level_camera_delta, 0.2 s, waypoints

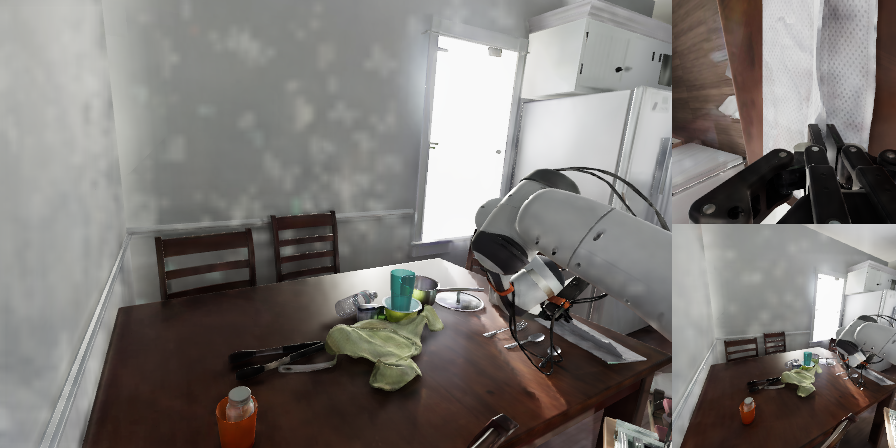R 759 509 1013, 70 70 14, -68 71 -16, 9. Camera 574, 1 21 98, 100 -3 0

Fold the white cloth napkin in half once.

R500499500500500501491
